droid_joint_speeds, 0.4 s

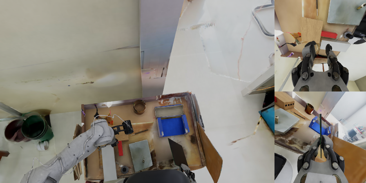R joints -133 -35 55 -120 -99 56 -9, 208 -213 141, 97 18 -16, 24 -79 57, 4. L joints 33 -50 -26 -104 29 -21 -83, 375 132 151, 4 -16 -99, -97 -24 0, 31. Camera 185 26 1280, 38 -3 -93, -8 -100 0

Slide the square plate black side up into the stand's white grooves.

[0.05, -0.38, 0.44, 0.26, -1.86, -0.80, 0.66, 1.00, 0.00, 0.00, 0.00, 0.00, 0.00, 0.00, 0.00, 0.75]
